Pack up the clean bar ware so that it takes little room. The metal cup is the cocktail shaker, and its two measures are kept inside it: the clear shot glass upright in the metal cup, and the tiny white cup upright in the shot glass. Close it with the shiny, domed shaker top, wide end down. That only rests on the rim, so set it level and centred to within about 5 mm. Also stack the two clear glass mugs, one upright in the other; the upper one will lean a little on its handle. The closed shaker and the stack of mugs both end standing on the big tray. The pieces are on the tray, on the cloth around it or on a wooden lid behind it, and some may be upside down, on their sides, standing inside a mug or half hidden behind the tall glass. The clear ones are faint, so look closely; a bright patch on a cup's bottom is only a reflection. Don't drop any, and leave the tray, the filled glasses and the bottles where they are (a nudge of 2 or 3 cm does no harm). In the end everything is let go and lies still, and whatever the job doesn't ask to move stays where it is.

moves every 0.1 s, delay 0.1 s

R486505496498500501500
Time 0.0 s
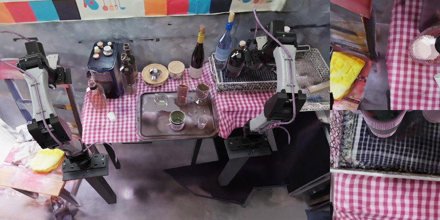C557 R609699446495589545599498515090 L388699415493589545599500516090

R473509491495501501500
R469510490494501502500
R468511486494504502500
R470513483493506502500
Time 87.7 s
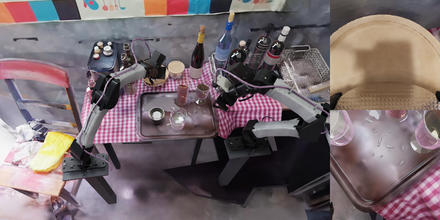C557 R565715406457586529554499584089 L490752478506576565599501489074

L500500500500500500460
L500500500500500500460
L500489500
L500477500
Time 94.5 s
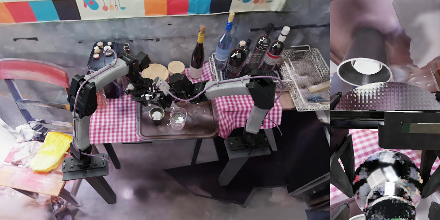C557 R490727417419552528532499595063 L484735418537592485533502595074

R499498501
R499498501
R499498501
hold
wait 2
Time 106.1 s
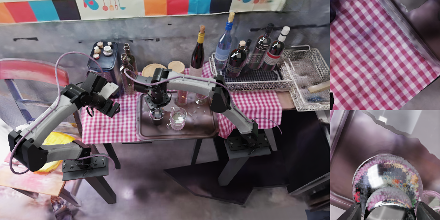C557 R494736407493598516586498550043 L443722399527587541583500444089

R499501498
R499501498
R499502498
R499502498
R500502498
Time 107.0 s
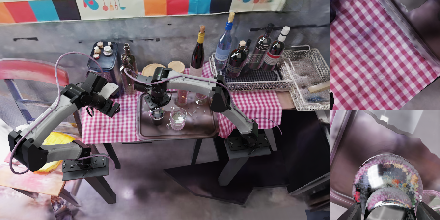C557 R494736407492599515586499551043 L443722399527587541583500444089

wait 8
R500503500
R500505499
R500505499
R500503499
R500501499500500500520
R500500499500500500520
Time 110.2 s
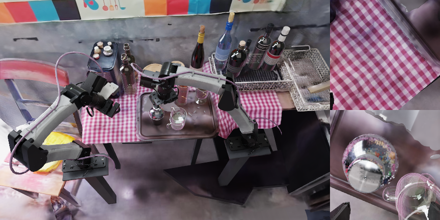C557 R501727405492599515586499551062 L443722399527587541583500444089

R522487494
R517483495
R513481496501501503500
R510482497501501504500
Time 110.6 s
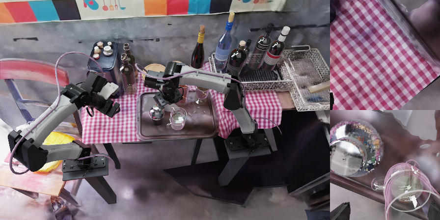C557 R507726404495599514586497551062 L443722399527587541583500444089

R510485496
R510487496
R509486496
R507486497501501503500
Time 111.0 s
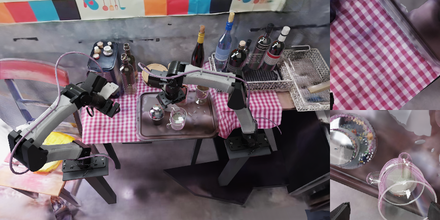C557 R510724403495599514586497551062 L443722399527587541583500444089

R505487497501501503500
R503488498
R503489498
R503490498
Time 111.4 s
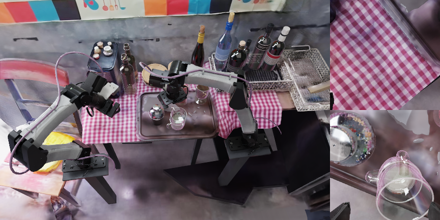C557 R511723403495599514586497551062 L443722399527587541583500444089

R503489498
R503489498
R502491498
R502494498
R501497499
R501500500
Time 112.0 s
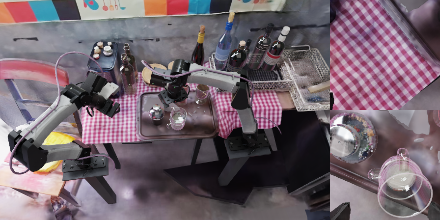C557 R511721402492599515587499550062 L443722399527587541583500444089

hold
hold
hold
hold
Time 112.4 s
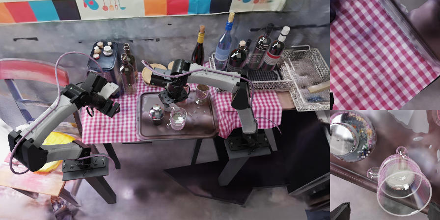C557 R512720402493599515587499550062 L443722399527587541583500444089

hold
hold
hold
hold
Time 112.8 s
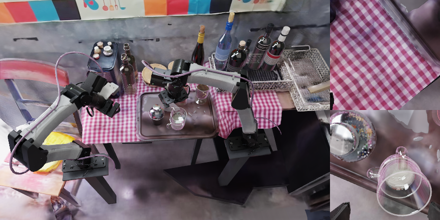C557 R512720402493599515587499550062 L443722399527587541583500444089

hold
hold
hold
hold
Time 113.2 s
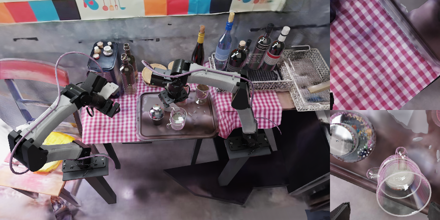C557 R512720402493599515587499550062 L443722399527587541583500444089

hold
hold
hold
hold
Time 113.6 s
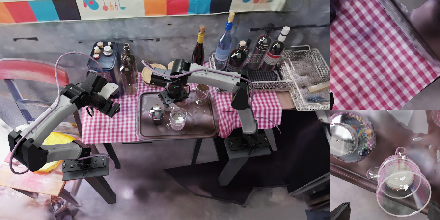C557 R512720402493599515587499550062 L443722399527587541583500444089

done
